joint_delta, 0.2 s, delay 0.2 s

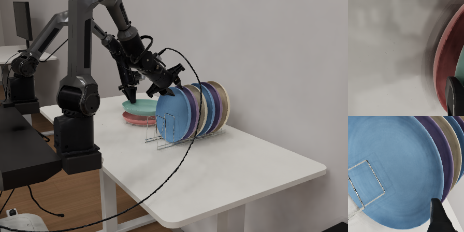R joints 22 96 -36 3 -25 -54, 386 -148 211, 77 30 -56, 63 -43 64, 29. L joints 9 134 -90 -26 50 17, 444 299 66, 6 -34 -94, 13 -93 34, 3. Camera -292 -1201 498, 51 81 -29, 84 -54 0

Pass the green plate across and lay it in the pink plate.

R501525474503505489501 L489502530493437522536
